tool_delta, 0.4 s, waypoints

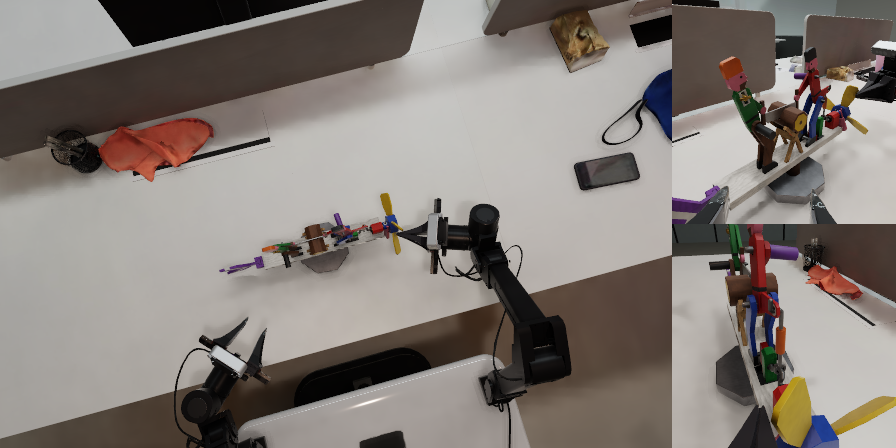R 153 1203 173, -98 17 9, 8 -2 100, 0. L -174 1144 -37, 52 3 85, 86 -1 -52, 43. Camera 1353, 0 99 16, 100 0 0

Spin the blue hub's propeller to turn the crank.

R509546517500499502501 L500500500500500500501
